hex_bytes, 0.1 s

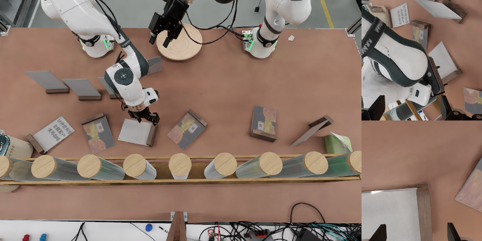R -168 935 339, 11 98 -14, 95 -14 -27, 80. L -87 608 544, -49 70 -51, 59 70 40, 76. Camera 1046, 0 94 35, 100 0 0

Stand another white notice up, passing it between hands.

8007FF8068067FF80B19C800800800800800800286
